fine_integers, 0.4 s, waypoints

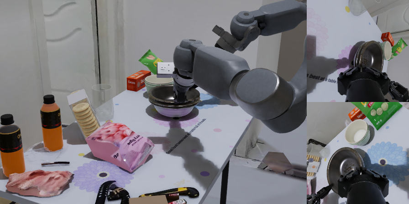R 543 -157 72, 54 25 -80, -38 -78 -50, 7. L 541 -3 73, 39 -59 -71, 31 -64 70, 6. Camera 58 1172 575, 40 -84 -37, -90 -43 0
54336,-15735,7244,-25423,7262,-6616,747,54112,-255,7348,23125,5756,3337,620

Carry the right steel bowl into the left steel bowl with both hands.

54212,-15678,7112,-25465,7259,-6627,0,54059,-202,7035,23233,5820,3367,0
